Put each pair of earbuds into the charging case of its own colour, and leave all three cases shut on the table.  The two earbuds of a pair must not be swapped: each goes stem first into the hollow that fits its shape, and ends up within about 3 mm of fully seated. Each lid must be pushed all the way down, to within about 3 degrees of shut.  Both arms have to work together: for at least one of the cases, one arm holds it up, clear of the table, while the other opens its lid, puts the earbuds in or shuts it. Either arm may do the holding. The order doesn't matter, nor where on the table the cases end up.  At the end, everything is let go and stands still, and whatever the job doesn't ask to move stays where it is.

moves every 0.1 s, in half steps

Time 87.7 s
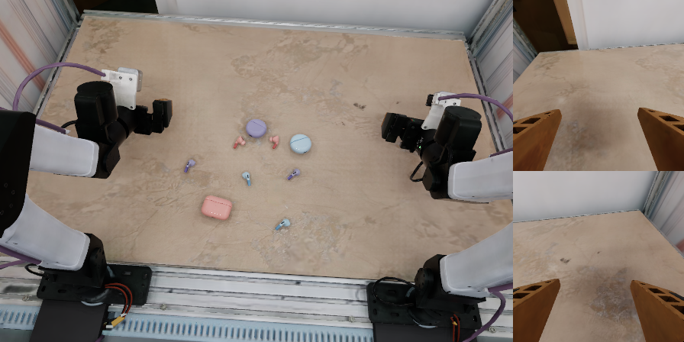C561 R589661373506548588599510487093 L437657382513543589599501485093

R494514490490496502500 L503514490490502502500
R486526482481494501500 L505528481482506503500
R474526472472486500500 L512530470472510505500
R465514467469480497500 L519520462468516506500
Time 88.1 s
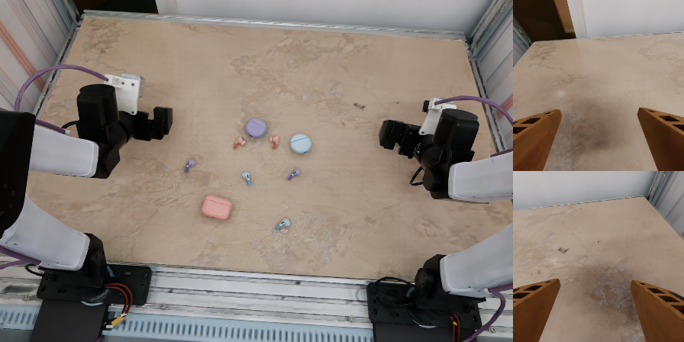C561 R588667369504557582599510488093 L437663379513553584599501484093

R450482466471470492500 L531490460470524510500
R438456469472462490500 L539464463472530511500
R431446463471456488500 L546454454470534512500
R431450452468454489500 L546458443466536512500
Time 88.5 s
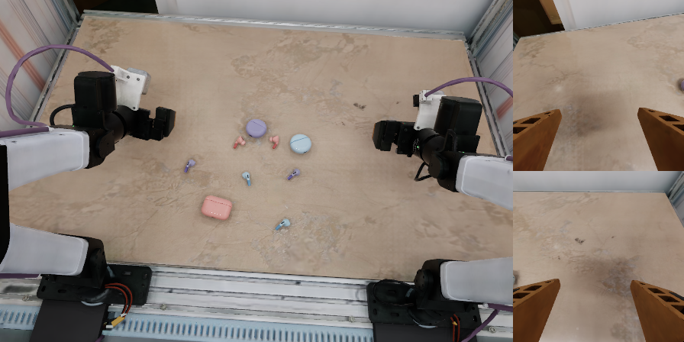C561 R581660366495566575600505503093 L441657375518563576596504474093

R432458439465454488500 L545464430462536513500
R432458432463454489500 L545464424460536512500
R434452432465456488500 L544458422461536511500
R437446433468456489500 L542454423466534512500
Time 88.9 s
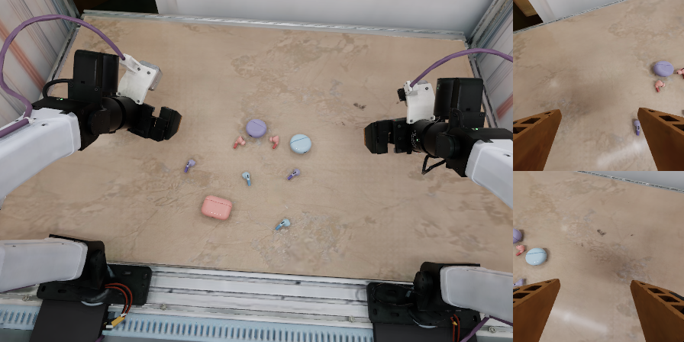C561 R571652359484576563597502523093 L447650368524575562591504459093

R441446433470460490500 L539452424470532510500
R447448433472462490500 L534452424471530509500
R455450436475466491500 L528454431473526509500
R461452440479470491500 L526454436477524507500
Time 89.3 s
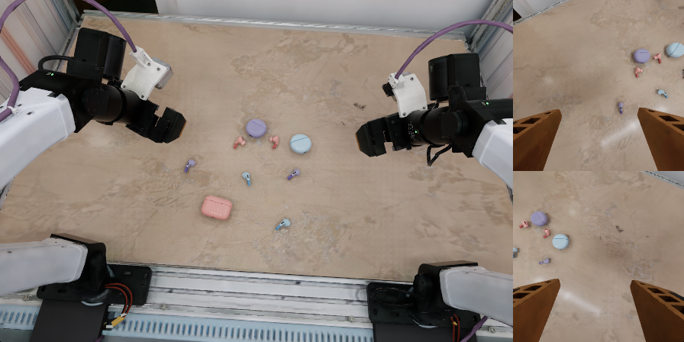C561 R564644353479584550592500539093 L451643361527582550585504448093

R468454446483474494500 L522458442480522504500
R472458451485476495500 L520460447484520502500
R477460460490480497500 L516464455487518501500
R478462466493482499500 L517464461490516502500
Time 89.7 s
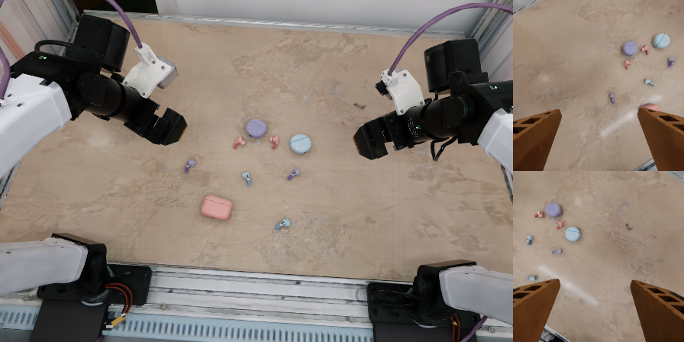C561 R560640348477587543588501547093 L453639356527586542582502442093

R483468473496484500500 L515468468494514500500
R485470478498488501500 L514472475495512498500
R487476484500490500500 L510480481497510497500
R488478486500492500500 L509482484499508496500
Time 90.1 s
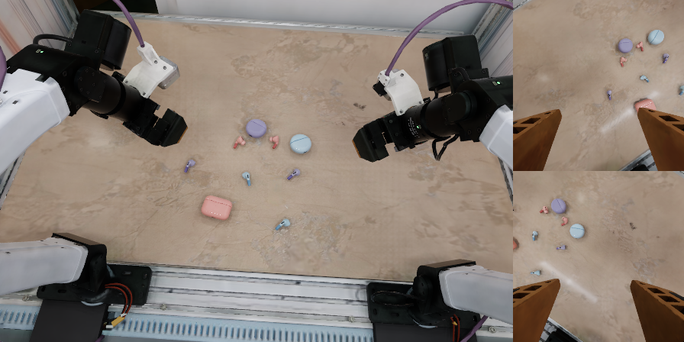C561 R559639346476588540587501550093 L454637354528588540580502440093

R489478489503492501500 L509482486499508496500
R493476492503494501500 L510480487500506496500
R493476492503494501500 L510480487500506496500
R493476492503494501500 L509482490501506497500
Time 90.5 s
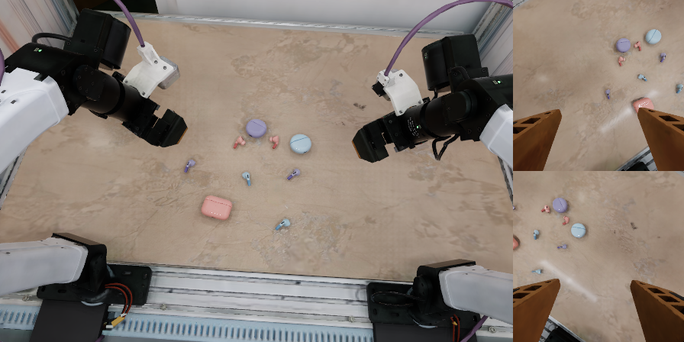C561 R559638346476589540586501551093 L455636353529588539579501439093

R493480494 L508486493
R495488493 L505492496
R498494494 L501498497
hold
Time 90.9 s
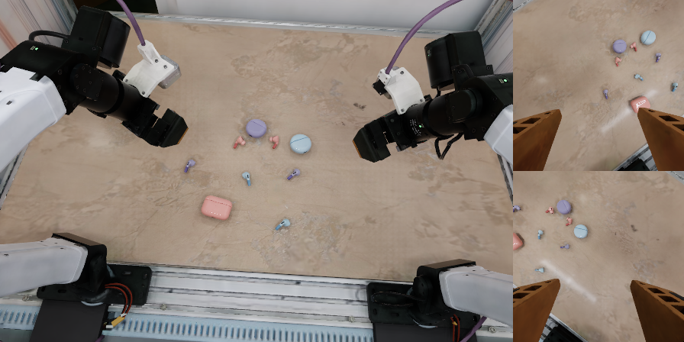C561 R558636345475588540585501552093 L456635352530587538578501437093

hold
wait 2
R501500497 L501500513503494503500
R503502492498500501500 L501500525507488506500
R506500483 L518506540506478510495
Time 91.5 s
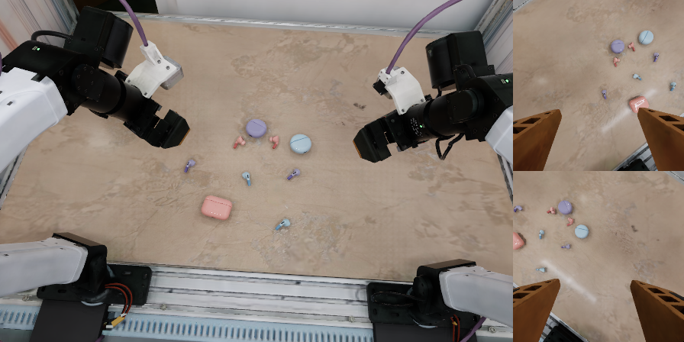C561 R558635345474588540585501553093 L457634352530587538577501437092

R509502475494500500500 L532514558507466512495
R514504471493500499500 L550522566507458512492
R516506470493500499500 L556528570506450510495
R518506469495500498500 L560526569507446508500
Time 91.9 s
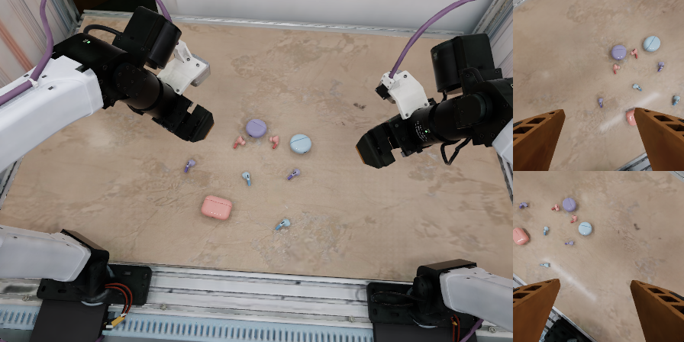C561 R558634341473588539584501555093 L468637356521589539583505444084

R520506470495502498500 L561524566512444504495
R521510472493502499500 L563526561514442503495
R521514472492502497500 L565526556516444502500
R519518473490502497500 L567528555518444501495
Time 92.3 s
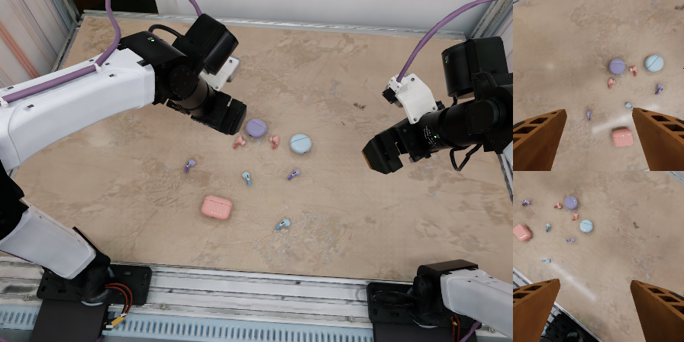C561 R560632338473588540583500555093 L481641361512589544591507460078

R519516471492502497500 L568530551520444501495
R517518474491502499500 L562530546520444503500
R517520474491502499500 L563534544522444502495
R516522476490502497500 L562538542524444501495
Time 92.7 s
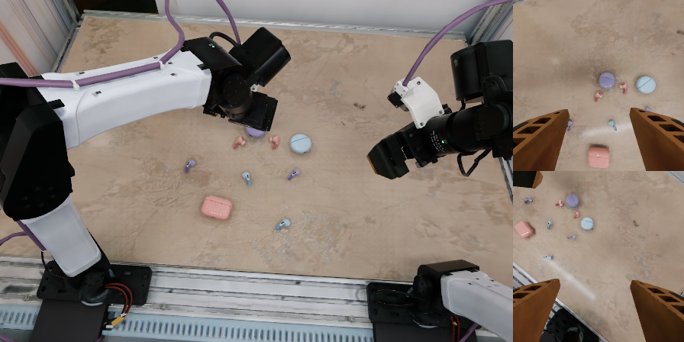C561 R561631335473588540583500556093 L495644364504587550597508477072

R514524477490502497500 L553540537522448502500
R514524477490502497500 L551544531522448502495
R515524479491504499500 L551548529525448503495
R514526481491504499500 L536548525522454506500
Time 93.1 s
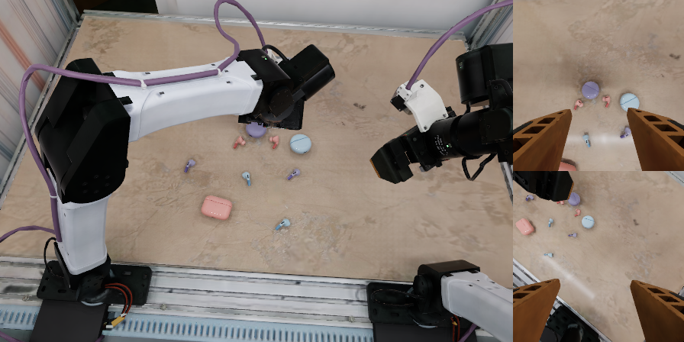C561 R562630333473588540582499557093 L509649367499583556600505495066

R512526482491504499500 L532556520523454508500
R513526484490504497500 L529560519525454507500
R512526487488504498500 L514548518521462509500
R513526488491504499500 L507554512521464509500
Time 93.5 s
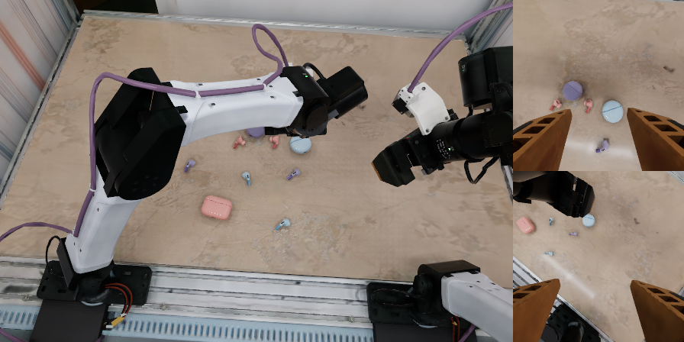C561 R562630332473588539582499557093 L518654367493579561599501510066

R511526489491504499500 L500550511520466512500
R511526489491504499500 L499544513520470512500
R509526490491504499500 L497550510518474512500
R509526490491504499500 L490548508516476513500
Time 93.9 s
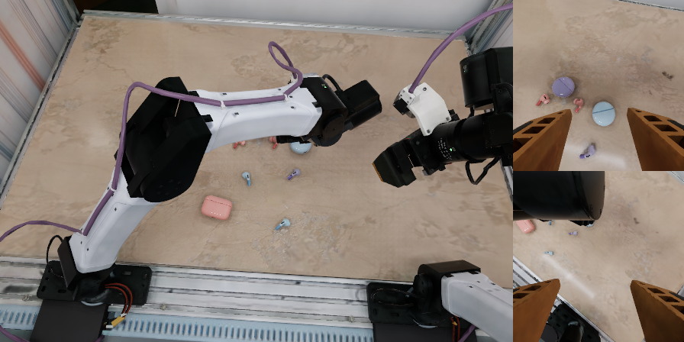C561 R562630332473588540582499557093 L523658367489576564598498519066

R509526490491504499500 L489544511516478513500
R509526490491504499500 L485540510514480514500
R508522493491504499500 L481540507514482514500
R506512498 L481538507513484516500
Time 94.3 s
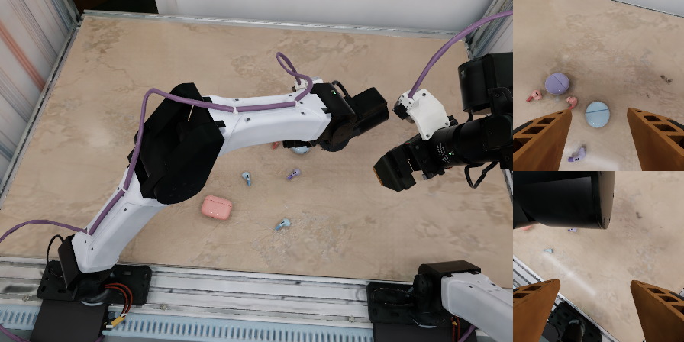C561 R563632330474589537583501556093 L526660367487575565597495525066

R504506499 L482540509513484516500
R502506499 L482542509513486516500
R500504500 L479542506511486517500
L477540507511488517500
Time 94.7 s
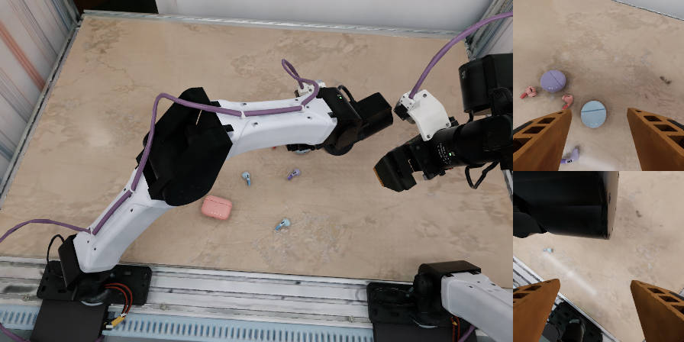C561 R564633330474589537583501555093 L528661367486574566596494527066

L477536507511490517500
L473534509511490517500
L473532509509490518500
L471532509509492518500
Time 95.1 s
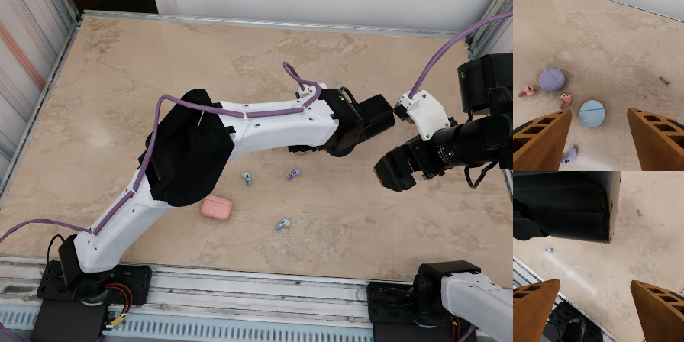C561 R564633330474590536583501555093 L528662367486573566596493528066

L473532509509492518500
L471534509509492518500
L473532507507492517500
L478522504506494515500
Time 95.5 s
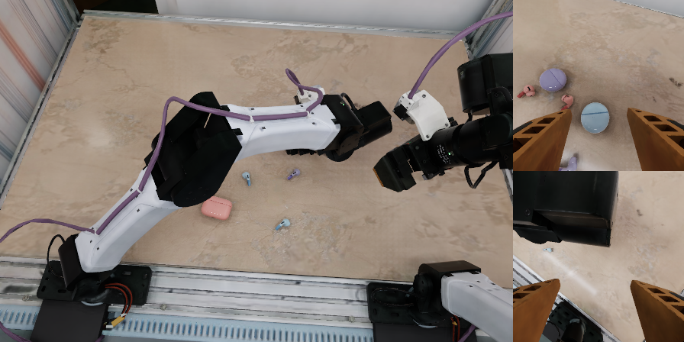C561 R564633330474590536583502555093 L526666368480571567595497531066

L484506502504498509500
L490496502
L496494501
L497496499
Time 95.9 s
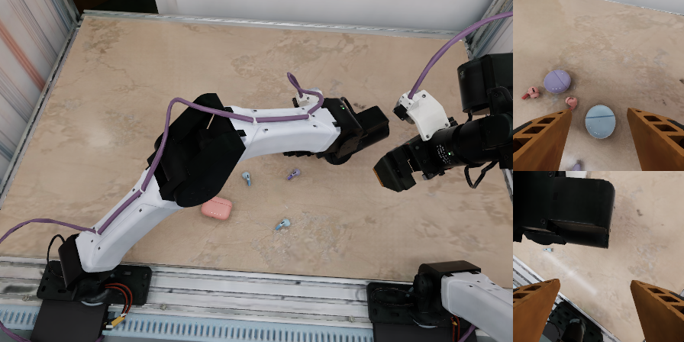C561 R564633330474590536583502555093 L525666368477569568595500532066

L500494500
L500494500
L502492499
L503492501
L503492501
L503492501
L503492501
L503490501
L503490501
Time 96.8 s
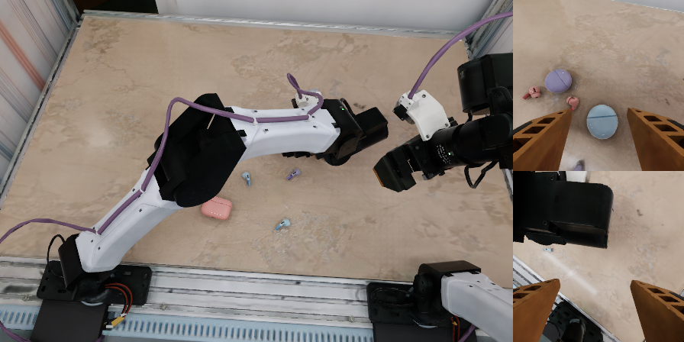C561 R564633330474590536583502555093 L524667368477569568595501532066

L504490500
L504490500
L509500496500498496500
L513510490
L514522488500496496500
L516530485500494496500
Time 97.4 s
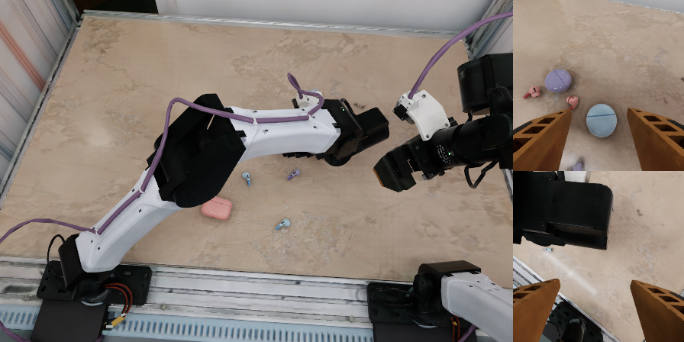C561 R564633330474590536583502555093 L525667367477569568595500531066

L514538488500494496500
L510544492499492498500
L507546495498494501500
L506552498499494503500
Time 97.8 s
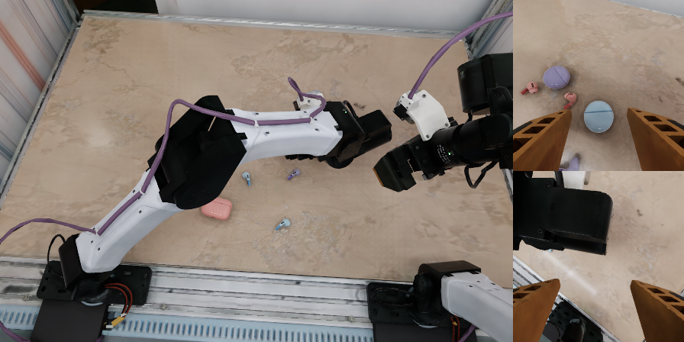C561 R564633330474590536583502555093 L526666366478569569594497533066

L505558496498494505500
L505560496498494505500
L503558497496496506500
L500556496496496506500
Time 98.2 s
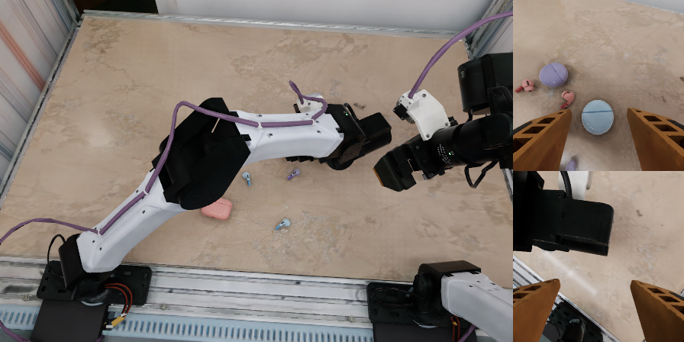C561 R564633330474590536583501555093 L526669366478569568594497534066

L500552496496496506500
L500552496498496505500
L502552495498496505500
L500550496498496505500
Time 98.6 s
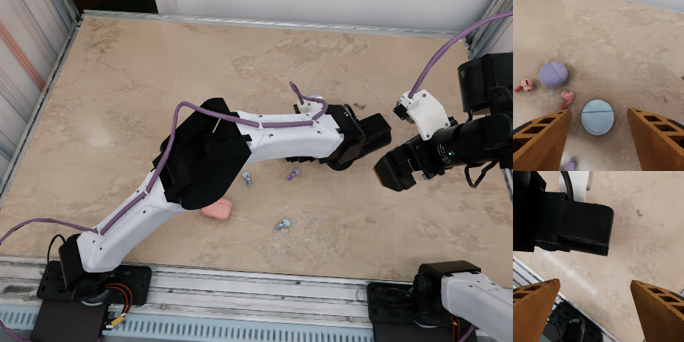C561 R564633330474590536583501555093 L526669366477569568594497534066

L500548496498496505500
L500548496498496505500
L502548495498496505500
L500544494496498506500
L498530494
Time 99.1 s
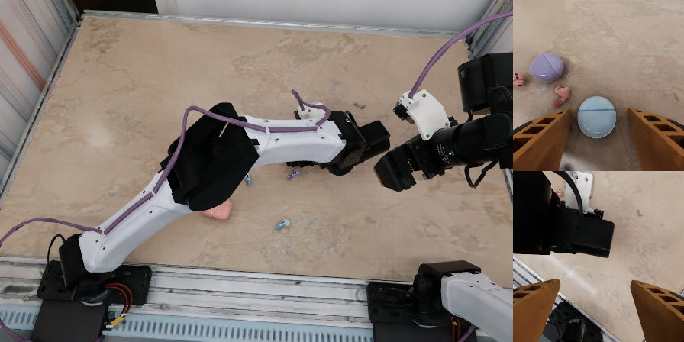C561 R564633330474590536583501555093 L526675366475570567594499535066

L497510497
hold
hold
hold
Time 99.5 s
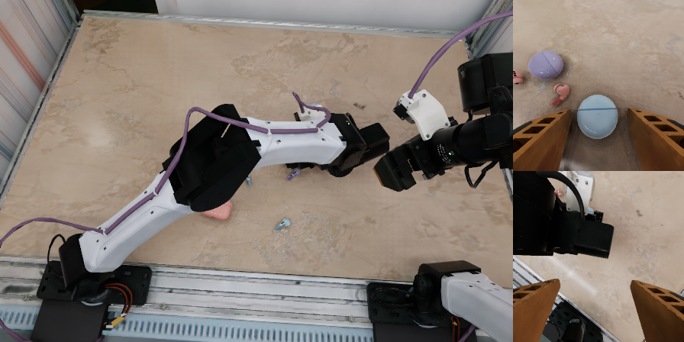C561 R564633330474590536583501555093 L526675366475570567594500535066

hold
hold
hold
hold
L500500500500500500495
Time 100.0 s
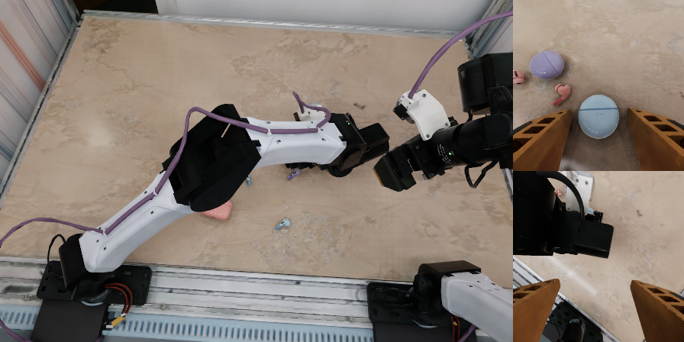C561 R564633330474590536583501555093 L526675366475570567594500535065

L500500500500500500495
L500500500500500500491
L500500500500500500491
L500500500500500500491
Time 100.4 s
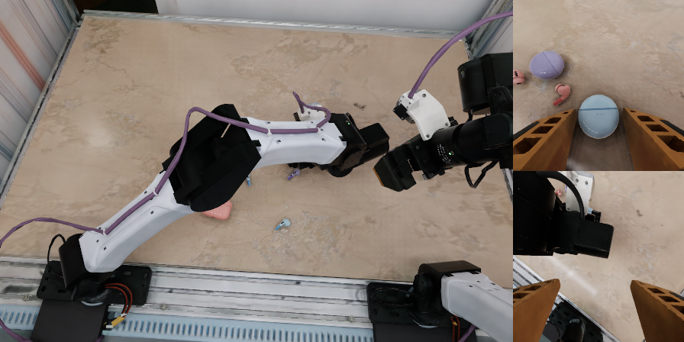C561 R564633330474590536583501555093 L526675366475570567594500535053

L500500500500500500491
L500500500500500500491
L500500500500500500491
L500500500500500500495
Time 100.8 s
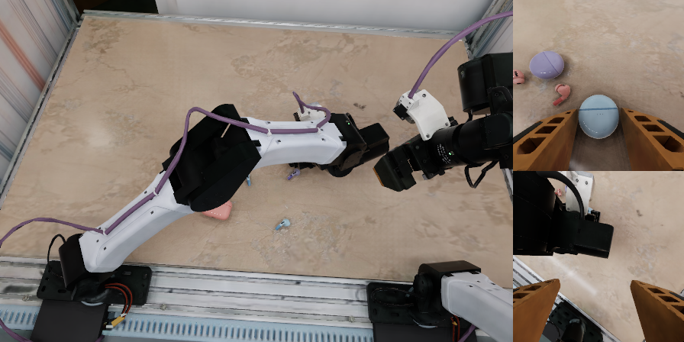C561 R564633330474590536583501555093 L526675366475570567594500535049

L500500500500500500495
L500500500500500500495
L500500500500500500506
hold
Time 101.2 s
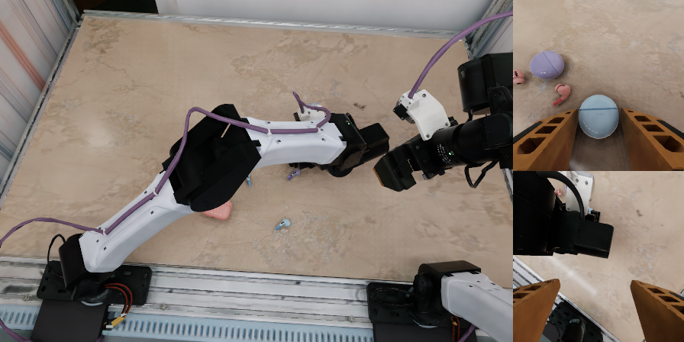C561 R564633330474590536583501555093 L526675366474570567594500535049

hold
L499494498
L497490499
R497500499 L510474503500502494500
R495498498499498503500 L523460508500502485500
R479488502497498508495 L526432517501512476500
R464478506496496510495 L526408528501522470500
R442466510493496516491 L512386534504536466500
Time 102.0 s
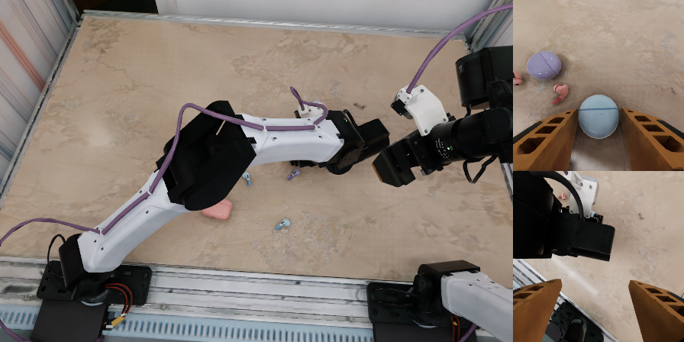C561 R561631331471589535582504557087 L527673365481573566595498530049

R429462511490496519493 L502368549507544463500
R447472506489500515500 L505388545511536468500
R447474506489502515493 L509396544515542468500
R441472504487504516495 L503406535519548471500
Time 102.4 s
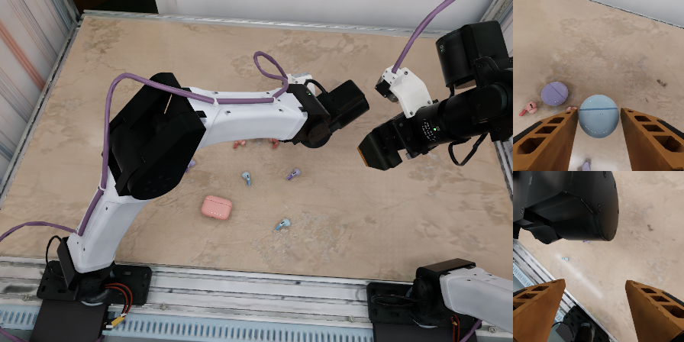C561 R552625334464588531580511559077 L522660371498574568598489515049

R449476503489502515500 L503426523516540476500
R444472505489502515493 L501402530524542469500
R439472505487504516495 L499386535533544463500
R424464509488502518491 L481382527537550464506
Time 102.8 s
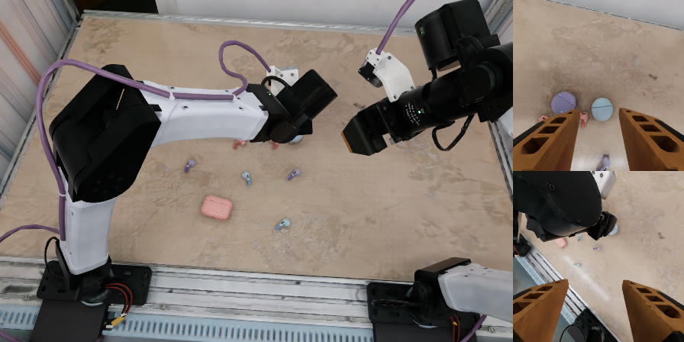C561 R542620336458586528578519560069 L515655372514571569599483497045

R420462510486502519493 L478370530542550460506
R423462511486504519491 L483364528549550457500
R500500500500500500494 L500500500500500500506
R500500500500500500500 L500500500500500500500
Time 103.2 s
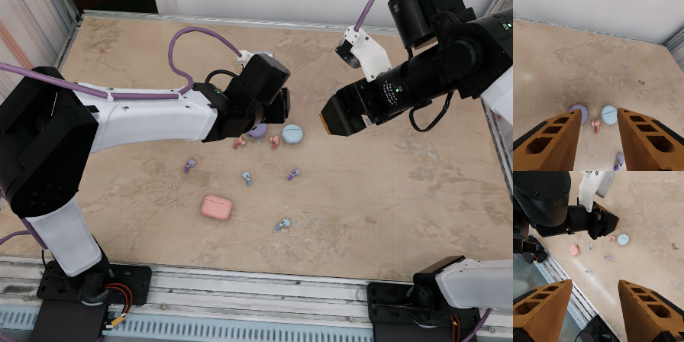C561 R533615338452584524576526560059 L509648375527564572596477484040

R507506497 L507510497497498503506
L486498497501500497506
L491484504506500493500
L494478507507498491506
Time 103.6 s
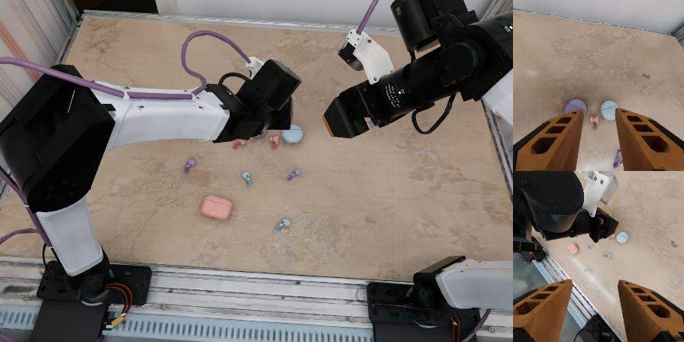C561 R534616337452585524576526560059 L509652373525568569597480485035

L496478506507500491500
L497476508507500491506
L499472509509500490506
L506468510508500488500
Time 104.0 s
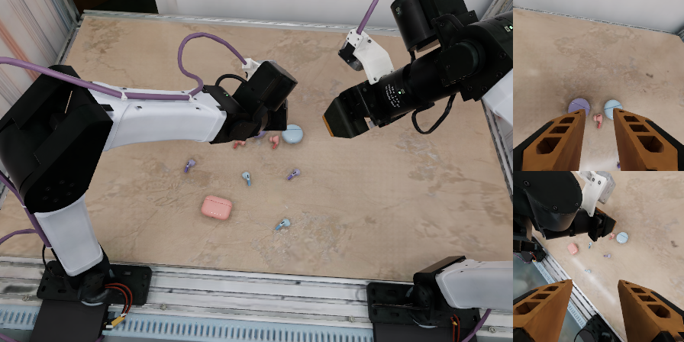C561 R534616337452585524576526560059 L507652373524568570597480486030

L511470506509502490506
L510482504506502493500
L505494502501502497506
L502504499500502500506
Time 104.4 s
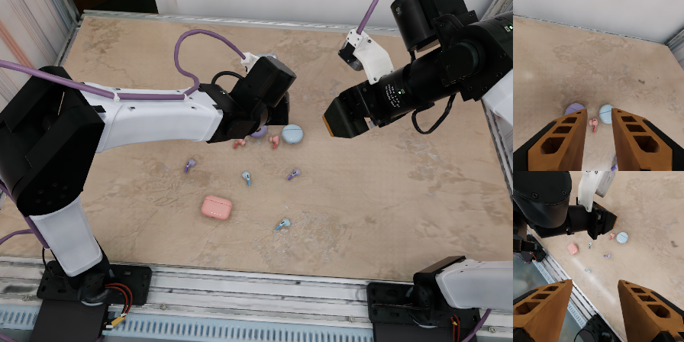C561 R534616337452585524576526560059 L508648374527564572596476485025

L501506497
L501506497498502501506
L502504499
L502504499498500501506
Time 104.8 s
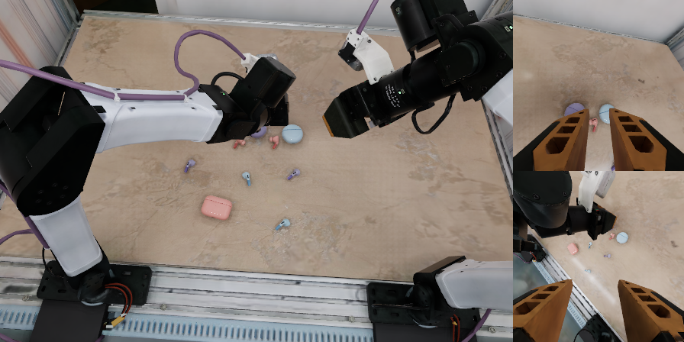C561 R534616337452585524576526560059 L509648374528564572596476485020

L500502500499500503506
hold
L500502500499500503506
hold
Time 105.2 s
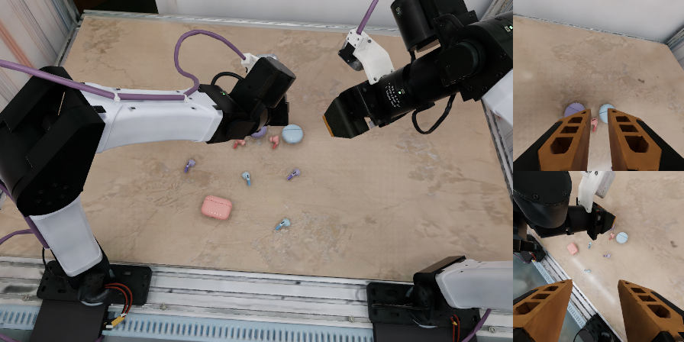C561 R534616338453585524576525560059 L509649374528564572596476484015

L500502500498500501506
L500502500499500503506
hold
L500502500498500501506
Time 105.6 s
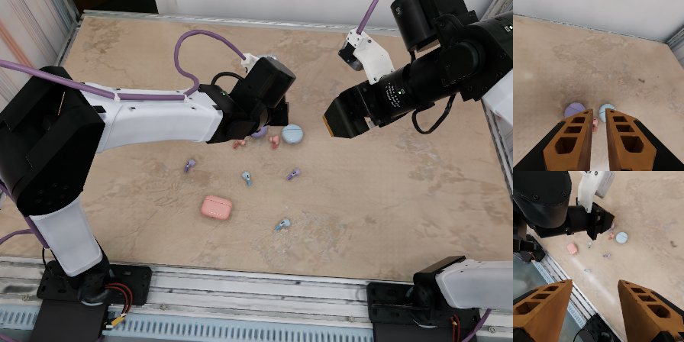C561 R534616338453585524576525560059 L509649374527564571596476484010

hold
L501500502500500500506
L501500502500500500506
hold
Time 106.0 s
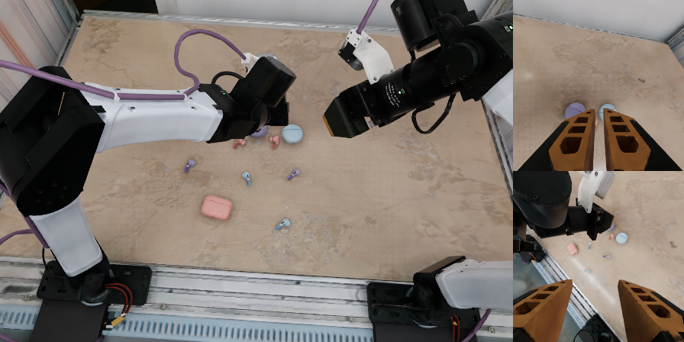C561 R534616338453585524576525560059 L509648374527565571596477484005

L500502500500500500506
hold
L500504500500500500506
L500504500500500500506
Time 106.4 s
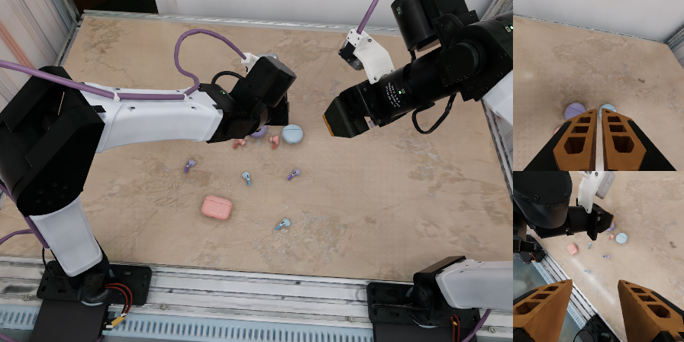C561 R534615338453585525576525560059 L509648374527564571596476484001

hold
L500502500500500500506
hold
L501508497497504503514
L503514492493506505508
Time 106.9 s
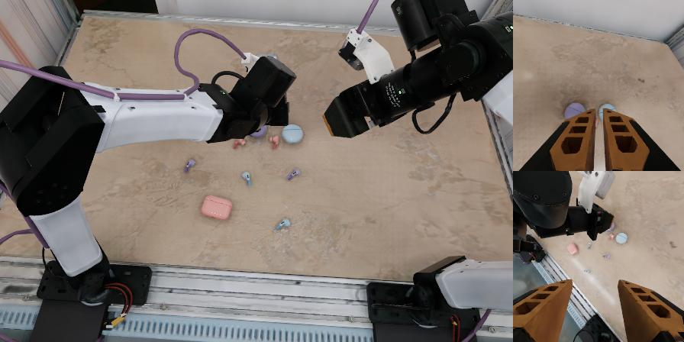C561 R534615338453585525576525560059 L509648374528565571596477484007

L507522491487514512508
L511528489484518515500
L518536491482526520516
L520542490480532525513
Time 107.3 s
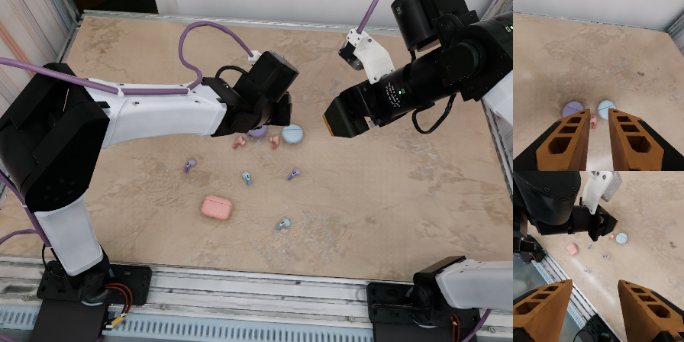C561 R534615338453585525576525560059 L511650374530570565595481477021

L519548488477536529519
L519548488477540529513
L517550484478540530519
L517552484478542530513
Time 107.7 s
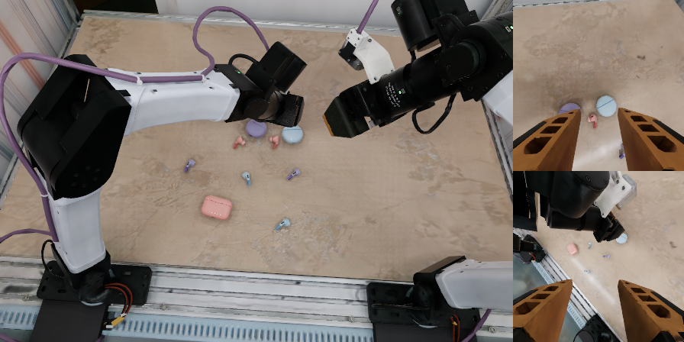C561 R534615338453585525576525560059 L515654374531578554592489462046

L519552482478540530518
L517552483479540528512
L512552482481536527511
L510550481482534525505
